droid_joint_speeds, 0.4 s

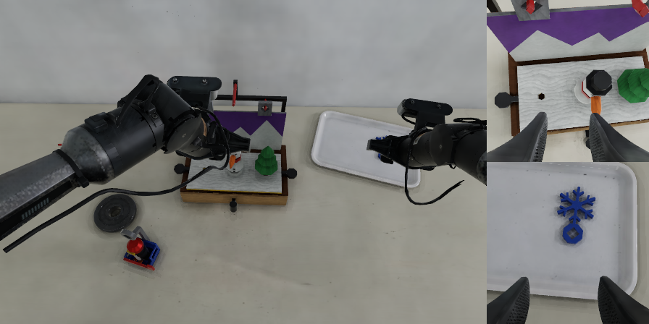R joints -3 113 -76 -5 23 12, 494 -337 109, 54 -9 -84, -18 -98 -1, 51. L joints -36 111 -94 16 50 -35, 433 56 195, 50 -10 -86, -14 -99 3, 33. Camera 91 -20 628, 58 2 -81, 4 -100 0

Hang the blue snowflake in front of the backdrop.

[0.00, 0.47, -0.53, -0.26, 0.16, 0.43, 0.49, 0.24, -0.52, 0.70, -0.11, -0.33, 0.36, 0.66]
